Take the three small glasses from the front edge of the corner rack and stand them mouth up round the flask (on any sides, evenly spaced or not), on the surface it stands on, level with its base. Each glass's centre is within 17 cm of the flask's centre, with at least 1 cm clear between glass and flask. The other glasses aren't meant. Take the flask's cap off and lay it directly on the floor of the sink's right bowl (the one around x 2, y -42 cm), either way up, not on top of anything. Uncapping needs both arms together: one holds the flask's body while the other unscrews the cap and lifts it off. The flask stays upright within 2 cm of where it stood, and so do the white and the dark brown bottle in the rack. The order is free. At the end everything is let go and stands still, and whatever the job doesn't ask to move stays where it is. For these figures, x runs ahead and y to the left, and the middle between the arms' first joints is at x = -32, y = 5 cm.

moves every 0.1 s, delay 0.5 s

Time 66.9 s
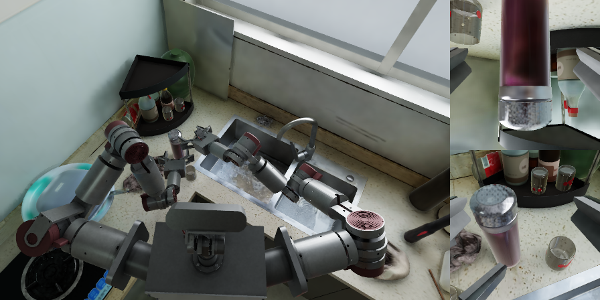C558 R460742427444548568577501563081e565732354 L449772422491551585401500490082e437667357

hold
L500510514e498509507
L495528542e493525519
L489533548e490529522
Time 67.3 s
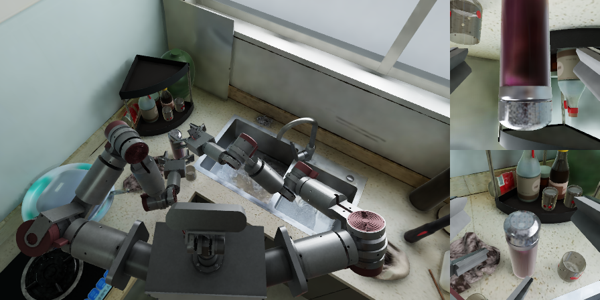C558 R456734423442545568577501564081e561729354 L449772422491551585401500490082e436668358

L490519524e494516512
L496506504
hold
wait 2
R498503502e500501499
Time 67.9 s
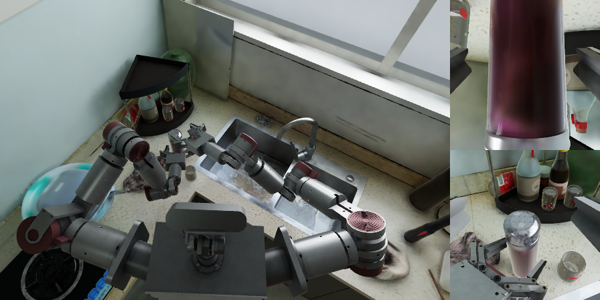C558 R456734423442545568577501564081e561729354 L448780436491551586401500490082e435674362

R492509509e497500498
R486518518500501501500e494499496
R481527522e492498494
R480534521e490497494
R482537518e490497493
R485536513e490497493
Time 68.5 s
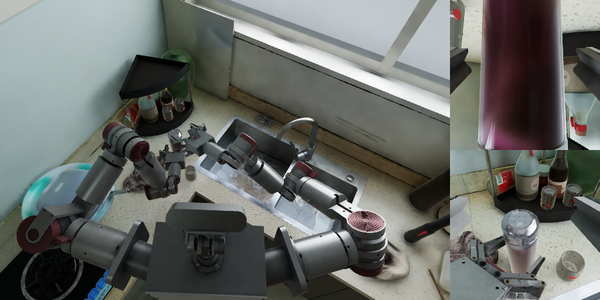C558 R456736425443545568577500564081e560729354 L447781437491551586401500489082e435675363

R488531508e492498494
R493519503e495498497
R497507500e498499499
hold
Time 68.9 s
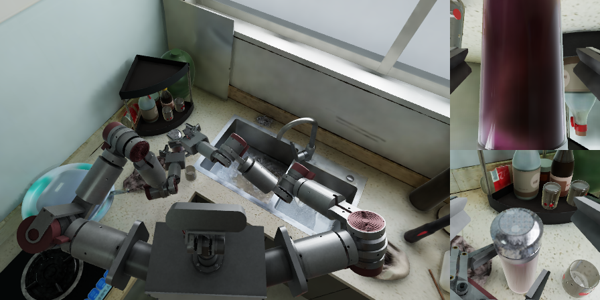C558 R448750435443545569577501563081e557728352 L447781437491551586401500489082e435675363

hold
hold
hold
R498499499500499499468 L500500500501500500466
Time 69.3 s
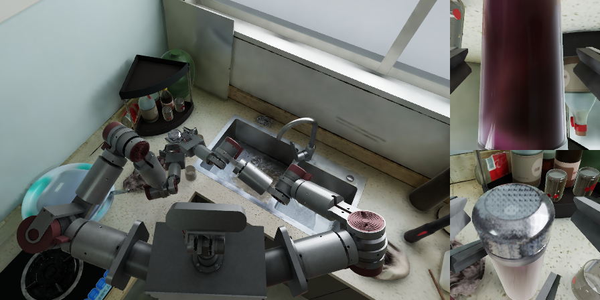C558 R446759437443545569577501563081e554728350 L447781437491551586401500489082e435675363

R496498498500498499468 L500501499501500500466
R497497499500499500477 L500501499500500500475e491505508
R499499500500500500490 L500500499500500500489e491504508
R499500499500496500490 L500501499500508500489
R499499498500492500490 L502500500500517500489
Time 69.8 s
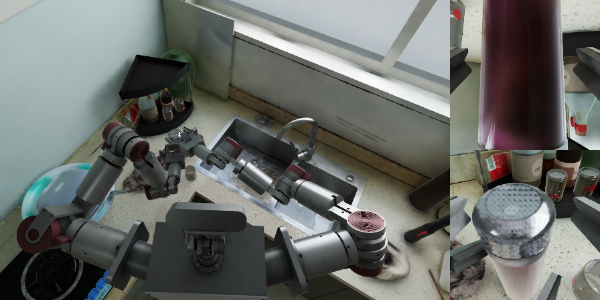C558 R445759437443545569577501563078e554727350 L447781437491551586401500489078e434675363

R500499499499491501490e519496518 L504500500500521501490e461499525
R501500501499491501490e519493519 L503499500500520500490e457501525
R501499502500491500490 L502499500500519500490
R501499500499492501490 L502498499501519500490
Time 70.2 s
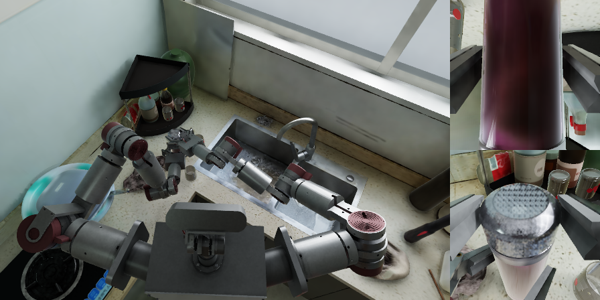C558 R444758437442546568576500565061e555726351 L447781437493550586400500491060e432676366

R500499500499492501490 L503498499501520500490
R501500500499491501490 L503498499501520499490
R500498499499491501490 L503498499501520499490
R500499500498492501490 L503497500501520499490
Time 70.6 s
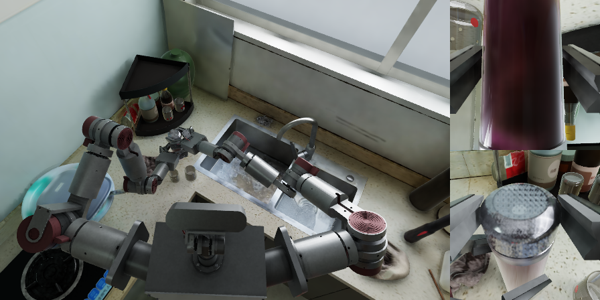C558 R444759436432546558565499576061e562725357 L448781437519551584403500522060e417675374

R500499499498492501490 L503497500501520499490e450498503
R500499499499492501490 L503496499501520499490e452498500
R500498499499491501490 L502496499501520499490
R500498498498491501490 L502496499501520499490
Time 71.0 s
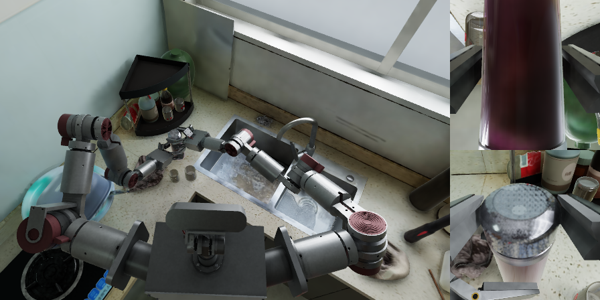C558 R444759435426546549555499584061e565724360 L449781436540551577411500546060e402674380

R499495499498496501490 L502496500502512499490
R499491500 L502496500502503499490
R500491500 L503497499
R500492501 L504496500
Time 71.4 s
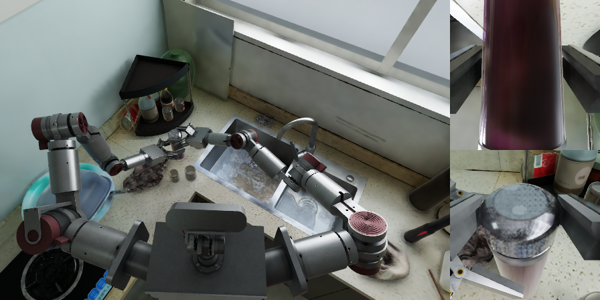C558 R444758435419546537541498591061e565722361 L450781435562551559431500572060e384673382

R500493501 L504496500
R500494500 L504496499
R500495500 L502498500
R500495500
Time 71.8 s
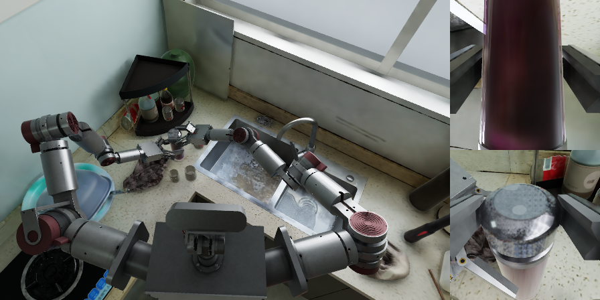C558 R443756435417545534538500593061e564720361 L450781435567552553438500578060e379672381

R500496500
R500496501
R500496500e502494503
R500496500e502494503
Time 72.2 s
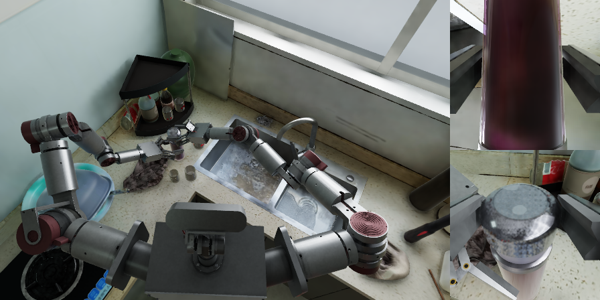C558 R443754434417545533538500593061e564719362 L450781435567551554438499578060e379673381

R501496501
R500497501
R500497501
R500497500
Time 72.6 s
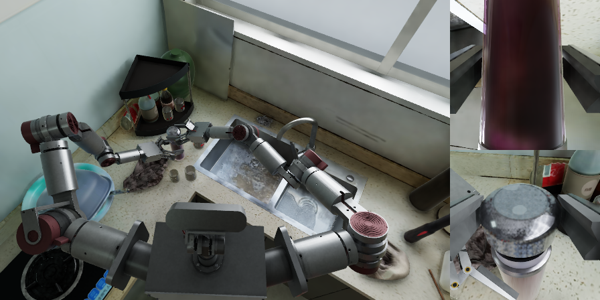C558 R443752434417545533537500593061e564718362 L450781434567551554438499579060e379673381

R500497500
R500497500
R500497500
R500497500
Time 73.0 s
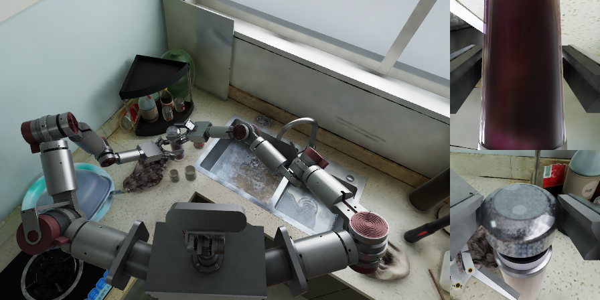C558 R443751434417545533537500593061e565717363 L450781434567551553438499579060e379673381

R500497500
R500497501
hold
hold
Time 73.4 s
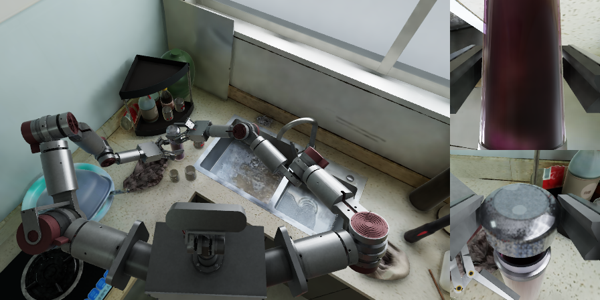C558 R443750434417545533538501593061e565716363 L450781434567551553438499579060e379673381

hold
hold
hold
L500500500500500500524
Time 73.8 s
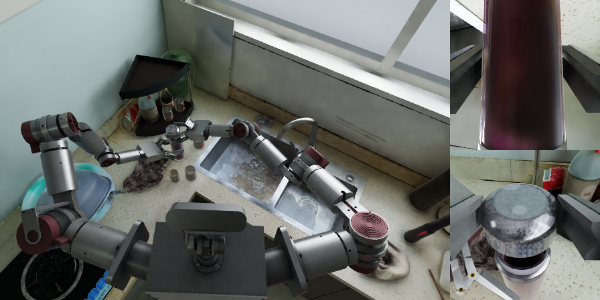C558 R443749434417545533537501593061e565716363 L450781434567551553438499579060e379673381

L500500499500500500524
L500500500500500500518
hold
hold
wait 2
